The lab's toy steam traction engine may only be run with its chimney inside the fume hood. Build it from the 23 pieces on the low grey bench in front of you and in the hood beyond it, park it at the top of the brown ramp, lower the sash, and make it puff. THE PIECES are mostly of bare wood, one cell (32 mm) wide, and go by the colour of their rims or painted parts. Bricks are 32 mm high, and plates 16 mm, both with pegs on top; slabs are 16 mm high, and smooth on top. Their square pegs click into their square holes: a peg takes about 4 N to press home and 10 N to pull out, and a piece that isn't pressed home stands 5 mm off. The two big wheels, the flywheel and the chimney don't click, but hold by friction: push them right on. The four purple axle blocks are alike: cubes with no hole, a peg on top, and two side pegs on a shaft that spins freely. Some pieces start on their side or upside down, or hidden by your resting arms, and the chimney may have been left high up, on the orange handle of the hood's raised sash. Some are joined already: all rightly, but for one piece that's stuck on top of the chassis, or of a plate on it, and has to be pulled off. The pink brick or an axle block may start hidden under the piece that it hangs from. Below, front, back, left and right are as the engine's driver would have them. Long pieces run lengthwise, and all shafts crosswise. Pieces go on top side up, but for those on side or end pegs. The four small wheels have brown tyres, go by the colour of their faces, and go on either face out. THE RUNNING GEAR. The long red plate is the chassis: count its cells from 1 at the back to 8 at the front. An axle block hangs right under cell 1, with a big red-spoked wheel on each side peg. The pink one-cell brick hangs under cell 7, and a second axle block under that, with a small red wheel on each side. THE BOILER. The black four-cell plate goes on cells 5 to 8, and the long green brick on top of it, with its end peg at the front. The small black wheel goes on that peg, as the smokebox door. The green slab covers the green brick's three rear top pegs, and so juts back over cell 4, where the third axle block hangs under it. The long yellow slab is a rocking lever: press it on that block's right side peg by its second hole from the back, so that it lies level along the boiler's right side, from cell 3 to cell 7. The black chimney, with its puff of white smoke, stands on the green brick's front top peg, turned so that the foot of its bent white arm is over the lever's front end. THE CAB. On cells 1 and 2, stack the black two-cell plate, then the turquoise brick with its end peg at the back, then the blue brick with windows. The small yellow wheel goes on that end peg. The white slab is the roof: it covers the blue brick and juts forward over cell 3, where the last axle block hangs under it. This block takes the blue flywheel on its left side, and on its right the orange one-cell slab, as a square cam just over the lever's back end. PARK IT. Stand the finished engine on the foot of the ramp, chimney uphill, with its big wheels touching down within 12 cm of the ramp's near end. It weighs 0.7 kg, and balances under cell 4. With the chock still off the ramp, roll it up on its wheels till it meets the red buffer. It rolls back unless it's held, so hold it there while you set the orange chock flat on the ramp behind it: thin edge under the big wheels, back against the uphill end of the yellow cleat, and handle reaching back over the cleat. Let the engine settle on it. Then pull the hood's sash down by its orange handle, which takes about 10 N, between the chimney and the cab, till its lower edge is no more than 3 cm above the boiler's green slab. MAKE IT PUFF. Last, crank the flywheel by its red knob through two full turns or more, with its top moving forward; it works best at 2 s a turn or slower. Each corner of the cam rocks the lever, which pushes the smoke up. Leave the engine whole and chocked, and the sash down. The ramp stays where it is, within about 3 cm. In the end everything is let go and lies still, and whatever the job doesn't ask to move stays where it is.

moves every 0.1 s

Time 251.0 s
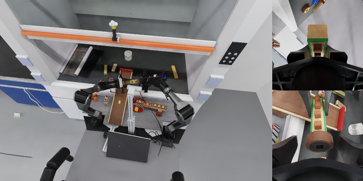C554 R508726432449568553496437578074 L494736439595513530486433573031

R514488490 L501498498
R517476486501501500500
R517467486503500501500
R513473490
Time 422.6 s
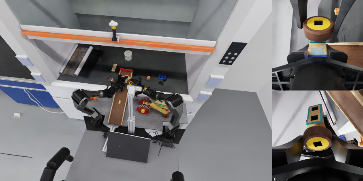C554 R490740441420507559481591464051 L484743453559518579504597475031

R501500502
R501500502
R500499503
R500499503
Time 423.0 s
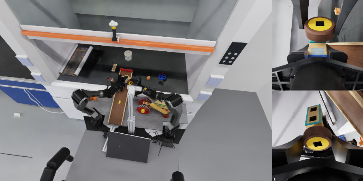C554 R489741441419507559481591464051 L484743453559518579504597475031

R500499504
R499499504
R499498504
R499499504
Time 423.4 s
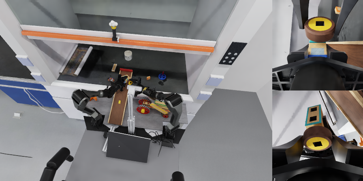C554 R489741442419506559481591464051 L484743454558518579504597476031

R500499504
R500499503
R500499503 L501500498
R500499503 L502500498
R500499503 L501500498
R500499503 L502500498
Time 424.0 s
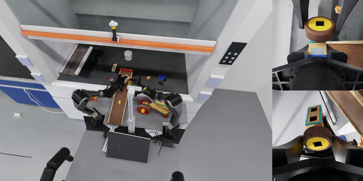C554 R489741442419506559481591464051 L483743454558517580505597475031

R501499502 L502500498
R501499502 L502500498
L502500498
L502500498
L502500498
L502500498
L502500498
R502500499 L502500499
R503499496 L502500498
R504498496 L502500499
R505498495
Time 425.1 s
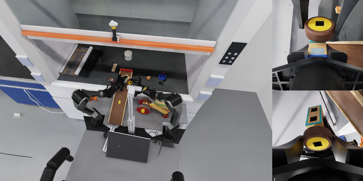C554 R489740442420506559481592465051 L484743454558517579505597475031

R504497496
R503497497
R502498499
R501499500
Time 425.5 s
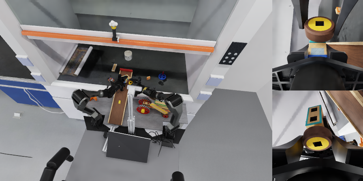C554 R489740442420507560481592465051 L484743454559517579505597476031

R501499501
R500499502
R499499503
R499499504
R499500503
R499500503 L500502499
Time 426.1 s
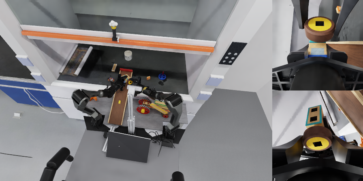C554 R489740442420506560481592465051 L484743454558517580505597476031

R500500503 L500502498
R500500502 L501502498
L501502498
R500501502 L501502498
R500501502 L501502498
L501502498
L501502497
L502502497
L502502497
L502502497
L502502497
L502502497
L502502497
R501502502500500498490 L503501496
R501503503502500495490 L505500495500502501490
R501503503504499492490 L505500495
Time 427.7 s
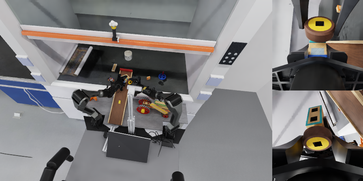C554 R489740443420507559483592465051 L483743455557517580506597475031

R501503502505498490490 L505500494
R501502502503499494490 L506499494501503501490
R502501502499501500490 L506498494502503501490
R502501502496502505490 L506498494502503501490
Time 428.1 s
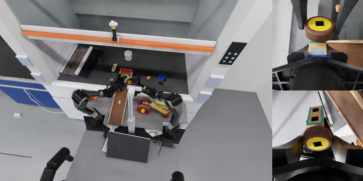C554 R488740443419509559488594468051 L483743455557518580506596474031

R503501502494503509490 L506498494502503501490
R503500502492503512490 L507498494502503501490
R504500503491504513490 L506498494502503501490
R504501503492503512490 L506498494502503501490
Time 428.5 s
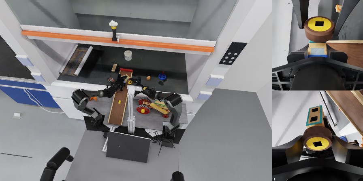C554 R488740443420505560478590463051 L483743455557518580506596474031

R504501503494503510490 L506498494502503501490
R503501503497501503490 L506498494502503501490
R503502503501500498490 L506498494502503501490
R503502503502499495490 L506498494502503501490
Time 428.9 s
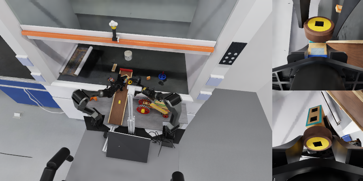C554 R488740443421504561475589462051 L483743455557518580506596474031

R502502503504499493490 L506498494502503501490
R502502503503499494490 L506498494502503501490
R503502502502500495490 L506498494502503501490
R503502502501500497490 L507498494501503500490
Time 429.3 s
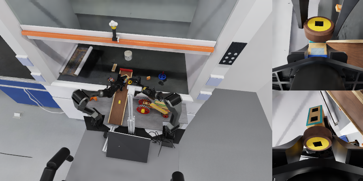C554 R488740443420505560479591464051 L483743455557518580505597475031

R503502502 L507498494501503500490
R503502502 L507498494501503500490
R503502502 L507498494501503500490
R503501502 L506498494501503500490
R503501502 L507498494501503500490
R503502502 L507498494501503500490
R503502502 L506498494501503500490
R503501502 L506498494501503500490
R503501502 L507498494501503500490
R503502502 L507498494501503500490
R504501503502500495490 L507498494501503500490
R505501504504499492490 L507498494501503500490
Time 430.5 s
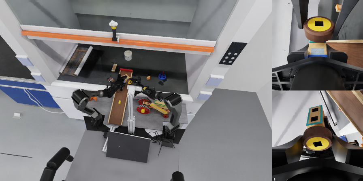C554 R488740443420506559481592465051 L483743455557518580505597475031

R506501504501500496490 L506498494501503500490
R506501504498502501490 L506498494501503500490
R506501505495503507490 L507498494501503500490
R507501505492504511490 L507498494501503500490
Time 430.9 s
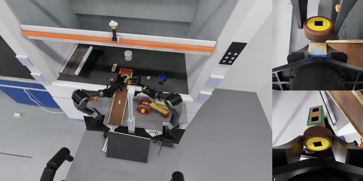C554 R489740443420506559481591464051 L483743454558518580505597475031

R506501504496503505490 L506498494501503500490
R503501501501500497490 L502498497
R502501501503499493490 L502498498
R502501501505498490490 L502498498
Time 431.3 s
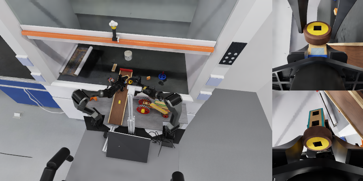C554 R489740444420507560481591464051 L485743453559518578503597475031

R502500500502499496490 L499498500
R503500501499501502490 L499498500
R503501501497502505490
R504501501495502508490
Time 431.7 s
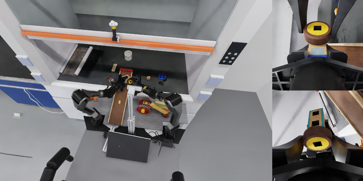C554 R489740444420507560481591464051 L485743453559518578504597475031

R503501501498501504490
R502500500501500499490
R502500501
R502500501
R502500501
R502501501
R503500501
R503500501
R502500501
R502500501
R502500501
R502500501
R502500501
R502500501
R502500501
R502503502499501500490 L504497496501502500490
R503505504498502499490 L509496492502505501490
R504507507497503499490 L513494488504507501490
R506510510496504499490 L518492484505509501490
R505510510497504499490 L517492485505509501490
R505510509497503499490 L517492485504508501490
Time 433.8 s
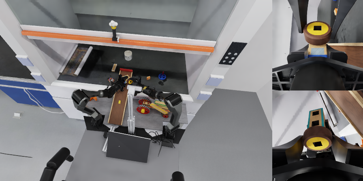C554 R489740444420507560480591464051 L485743453560518578503597475031

R504506506498502499490 L511495490503505501490
R502504503499501499490 L507497494502503500490
R502503502 L505498496501503500490
R501502501499500500490 L503499498500501500490
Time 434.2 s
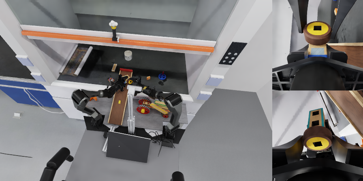C554 R489740444420506560480591464051 L485743453560518578503597476031

R501501499 L500500500500500500490
R500500498500499500490 L499501501499499500490
R499499497 L497502503499498499490
R499497496501498500490 L495503504498497499490
R498497495 L493503506498496499490
R498496495 L492504506498496499490
R498497495503497497490 L493503506498496499490
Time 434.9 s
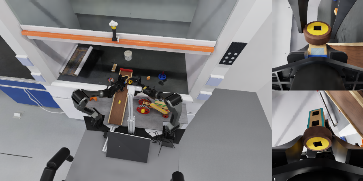C554 R489740444420507560481591464051 L485743453559518579503597475031

R498497495505497494490 L493503506498496499490
R498496495501498501490 L493503506498496499490
R499496495496500510490 L493503506498497499490
R499497494499499506490 L494504506498497500490
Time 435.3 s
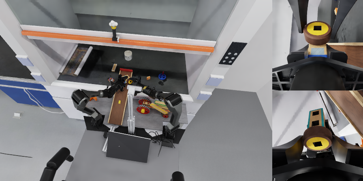C554 R489740444420507560480591464051 L485743453559518579503597475031

R499496494502498501490 L494503505498497499490
R499496495 L494502505499497499490
R499496495 L495502505499497499490
R499496495 L495502504
R499496495 L496502504
R499496494 L497502503
R499496495 L497502503
R499497495 L497502503
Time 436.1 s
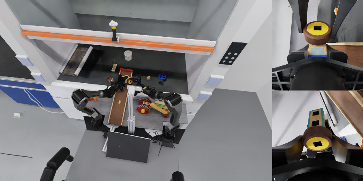C554 R489740444420506560480591464051 L485743453559518579504597475031

R499497495 L497501503
R499497495 L497501503
R499497495 L497501502
R499497496 L497501502
R499498496 L497501502
R499498496 L497501502
R499498496 L497501502
R498498496 L497501502
R498498497 L497501502
R499497496 L497501502
R499497496 L497501502
R498498497 L497501502
R498498497 L497501503
R499499498500500500490 L499500501500500501490
R500500499 L501499499500501501490
hold
R500500500499500500490 L502499498501502501490
R500501500 L503498497
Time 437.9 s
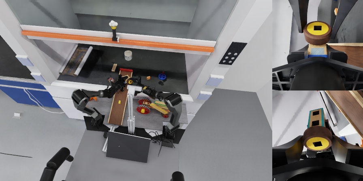C554 R489740444420506560481591464051 L485743453559518579504597475031

L503499498
L503499498
L503499498
L503499498
L503499498
L503499498
L502499498
L502499498
L502499498
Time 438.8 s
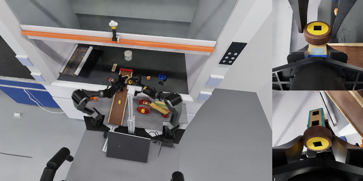C554 R489740444420506559481591464051 L485743453559518579504597475031

L502499498
L501499499
L501499499
L501499499
L501499499
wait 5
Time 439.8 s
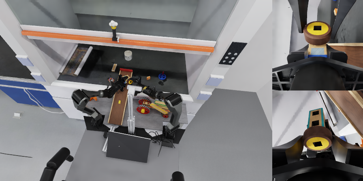C554 R489740444420507559480591464051 L485743453559518578503597475031

R500500501500501500524
R500500500500501500524
R500500500500501500516
R501503502 L501497500
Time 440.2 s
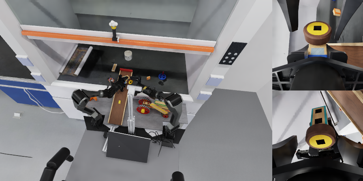C554 R489739443420506559480591464074 L485744453559519578503597474031

R501504502 L501497500
R501503501 L501497500
R500503501 L501497500
R509504494 L500497500
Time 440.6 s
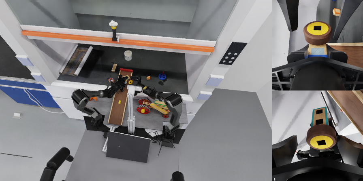C554 R489740443420506560480591464074 L485744453559519578503597474031

R517504487499499499500 L500497500
R530499487500501500500 L500498500
R538491490502503501500
R531490493502503501500
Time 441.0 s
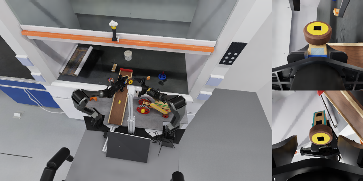C554 R499739440422506562479591465074 L485743453559518578503597475031

R531489500502505501500 L506497502502502504490
R534488506503507502500 L513495503504504509490
R539486510503509502500 L518495503505506512490
R527491508502506502500 L514500501503505510490
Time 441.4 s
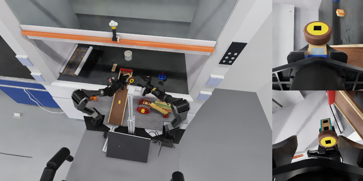C554 R510734442428501569475592471074 L488739454561517577496598481031

R527491508502507501500 L516504499502505511490
R531490509502509501500 L519504499502506513490
R538488511503511501500 L522502499503507515490
R528494509501508501500 L515504500501505511490
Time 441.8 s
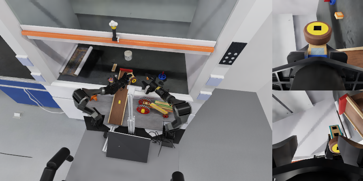C554 R520728445435497576471593479074 L493738454564521574483598487031

R530496508501508501500 L515504499501506511490
R535496508501510501500 L517503498502507512490
R541493509502512501500 L521501497503508514490
R529496506501508500500 L516503496502506511490
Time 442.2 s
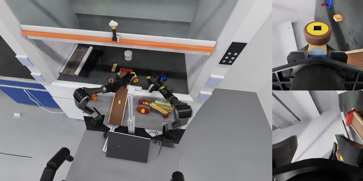C554 R531725447444494582468593485074 L498736455566525571471596493031

R531502506499509500500 L515503496503506511490
R536507505498511500500 L516502496503507511490
R543510506497513501500 L519499495504508513490
R531509505497509500500 L514501495502506510490
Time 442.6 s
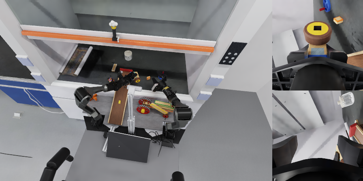C554 R542725448454493588466594490074 L503735454568529568461592501031

R532512504496509501500 L514501494503507510490
R536517503495511501500 L515501494502507510490
R542522502493512501500 L518499493503509512490
R530518502495509501500 L514500494503507510490
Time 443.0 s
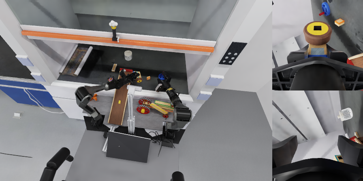C554 R553728448465496593465593491074 L507733453570532564452587508031

R530518500495509501500 L513500493503507510490
R533521498494510502500 L515499492504509511490
R541523497493513502500 L517498490505510512490
R542524494493513502500 L519496488506511513490
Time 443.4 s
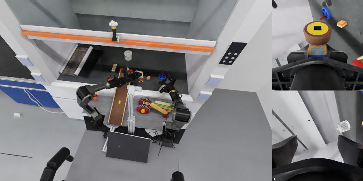C554 R564733447476500597463592491074 L512731451572536560445581518031

R542524492493514503500 L520495487508513515490
R532521494494510503500 L516496489506511512490
R518515497496506502500 L516496487507512513490
R509510500497503502500 L517495484507514514490
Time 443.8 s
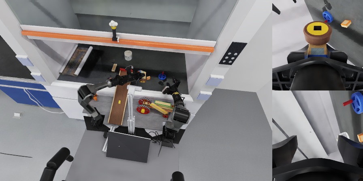C554 R573737445486503599460591491074 L517728449574540554437570534031

R505508501497501501500 L518497481507516515490
R504507502 L518500479507516516490
R504507502 L516508477506517517490
R503507502 L514514476505517518490
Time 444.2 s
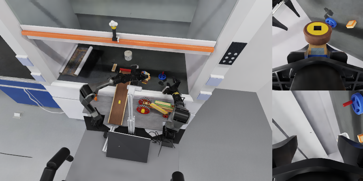C554 R573737444487503599460591492074 L523727444575548545434554552031

R503507502 L510519476506518519490
R502507502 L509520475504517518490
R501506501 L508520474504518518490
R500504501 L507520472503518517490
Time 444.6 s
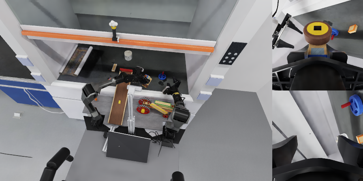C554 R574738445487505599460591490074 L526733438573559535437537568031

R500502501 L504520472503519517490
L503520471503520517490
L502519470503520516490
L501518469502521516490
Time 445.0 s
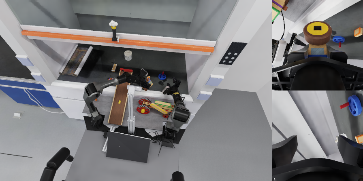C554 R574739445487506599459591490074 L528738432568569525448521583031

L500518468501521516490
L498517467501521515490
L496517466500521515490
L495516466500522515490
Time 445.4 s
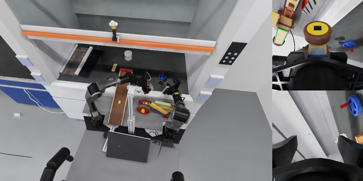C554 R574739445487505599459591490074 L529742425561578515466509594031

L493515466499523514490
L492515465499523514490
L490514464498523514490
L489513463497523514490
